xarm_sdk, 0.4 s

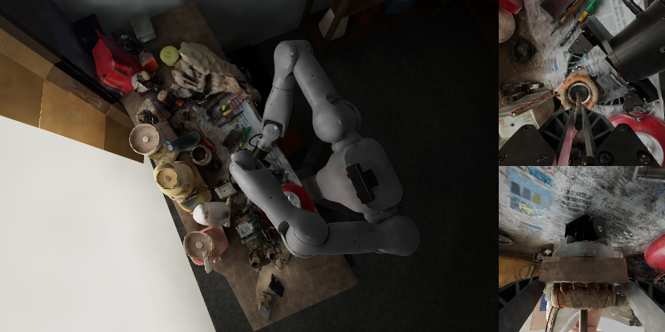R 314 -198 80, 67 47 -57, -58 82 0, 75. L 326 -189 171, -1 -1 -100, -99 16 1, 8. Camera 361 -79 1352, -5 -11 -99, -92 39 0
right.set_servo_cartesian([314.4, -197.7, 80.0, 179.9, 55.1, -144.9])
right.set_gripper_position(768)
left.set_servo_cartesian([325.7, -189.4, 171.4, 179.6, -0.5, -99.3])
left.set_gripper_position(85)

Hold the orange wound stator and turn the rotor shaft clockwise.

right.set_servo_cartesian([314.4, -197.6, 80.1, 179.9, 55.1, -144.9])
right.set_gripper_position(351)
left.set_servo_cartesian([326.3, -187.7, 171.6, 180.1, 0.2, -135.0])
left.set_gripper_position(0)
